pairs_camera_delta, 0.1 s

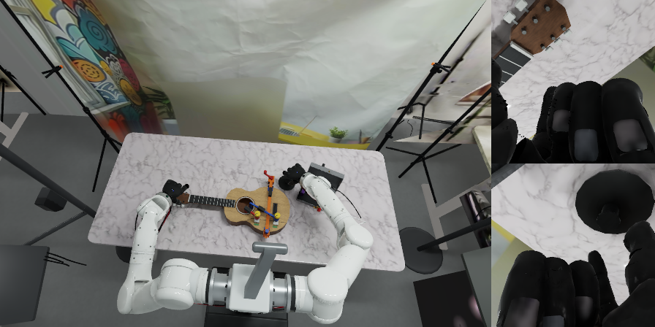R 241 85 1487, -38 51 77, 28 86 -42, 37, tips 12 -131 211, 27 -164 199, 12 -122 113, 25 -126 115, 25 -115 98. L -332 158 1339, 10 51 86, 13 -86 49, 56, tips -30 132 197, -19 197 201, -9 130 109, -4 126 98, 9 126 85. Camera 1416, 0 -50 -87

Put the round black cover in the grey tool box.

R: position x=+1 y=-2 z=+6 rotation rx=-1.4 ry=-0.6 rz=+3.3 grip=+3 thumb thumb_x=+1 thumb_y=-1 thumb_z=+0 index index_x=+0 index_y=+1 index_z=+0 | L: rotation rx=+0.1 ry=+0.0 rz=-0.1 grip=+3 thumb thumb_x=+1 thumb_y=+0 thumb_z=+0 index index_x=+0 index_y=-1 index_z=+0 ring ring_x=+0 ring_y=+0 ring_z=+0
